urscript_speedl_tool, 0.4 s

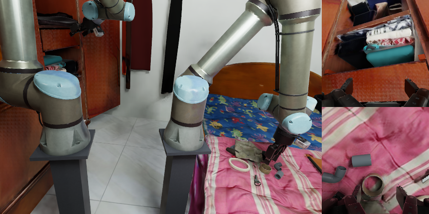R 550 521 682, -10 99 4, -83 -7 -55, 62. L -477 83 1137, -74 57 34, -42 0 -91, 88. Camera 591, 3 40 92, 100 -8 0

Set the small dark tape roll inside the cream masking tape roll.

speedl(in_tool([-0.003, -0.010, 0.026, 0.00, -0.01, -0.09]), a=5) # right
rq_move(75) # right
speedl(in_tool([0.000, 0.000, 0.000, 0.00, 0.00, 0.00]), a=5) # left
rq_move(1) # left
